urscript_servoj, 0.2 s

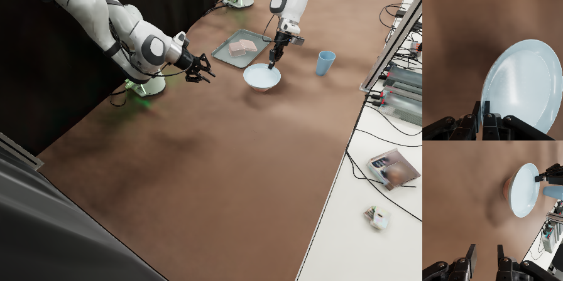R joints -132 34 102 -158 -146 195 -27, 373 -493 203, 57 42 -71, 41 60 68, 30. L joints -41 60 -11 -66 -24 143 -20, 522 -151 79, -6 -53 -85, -12 -84 53, 8. Camera 853 -1124 863, -36 44 -82, 83 55 -8
servoj([-2.3125, 0.5980, 1.7844, -2.7525, -2.5479, 3.4081, -0.4684]) # right
rq_move(168) # right
servoj([-0.7207, 1.0461, -0.1976, -1.1445, -0.4239, 2.4957, -0.3484]) # left
rq_move(232) # left

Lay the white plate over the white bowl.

rq_move(169) # right
servoj([-0.7215, 1.0512, -0.1948, -1.1311, -0.4187, 2.4765, -0.3493]) # left
rq_move(196) # left
